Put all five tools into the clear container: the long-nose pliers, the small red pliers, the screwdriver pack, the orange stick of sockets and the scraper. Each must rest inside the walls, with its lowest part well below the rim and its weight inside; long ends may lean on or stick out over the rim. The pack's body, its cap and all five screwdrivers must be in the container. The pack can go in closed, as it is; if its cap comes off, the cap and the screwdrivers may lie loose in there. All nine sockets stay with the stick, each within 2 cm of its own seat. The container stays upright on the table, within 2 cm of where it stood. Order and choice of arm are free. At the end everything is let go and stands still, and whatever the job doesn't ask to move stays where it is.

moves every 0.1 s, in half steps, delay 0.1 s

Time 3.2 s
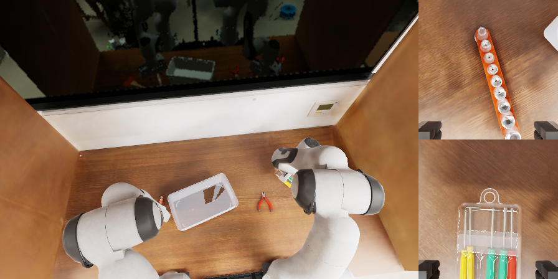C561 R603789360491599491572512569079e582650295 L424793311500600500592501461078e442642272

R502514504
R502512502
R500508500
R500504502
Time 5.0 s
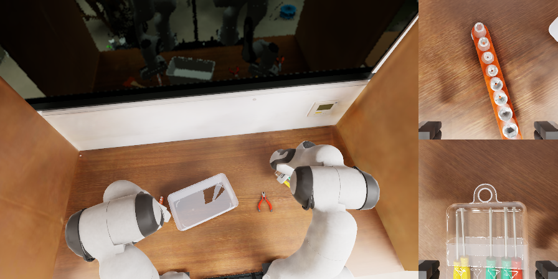C561 R602795360491599492575512565079e583653298 L424797311500600499592500460078e440645275

R496504498 L500510500
R492500494 L500512502
R493500492 L500512502
R493500492 L500512500
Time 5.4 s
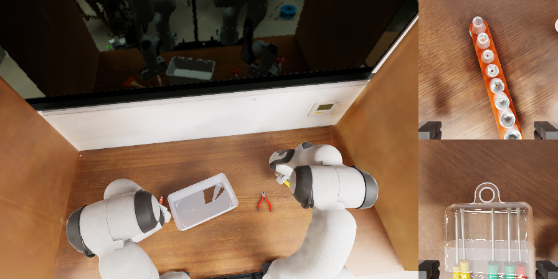C561 R601797360491599492575512565079e583654299 L424799311500600499592500460078e439647277

R492500494 L500512500
R492504494 L500508500
R494508494502502498500 L498504502
R496508496
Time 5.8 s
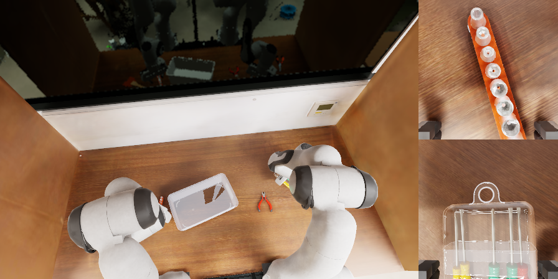C561 R600797359491599492575512565079e582654299 L424801311500600499592500460078e438649279

R498512498506500492500
R500512500511500487500
R498514498513500483500
R496510496507500488500
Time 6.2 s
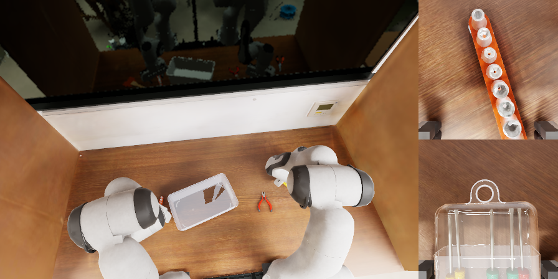C561 R600800359497600498576504565079e581655300 L424801311499600499592500460078e438649279

hold
R504498500
hold
hold
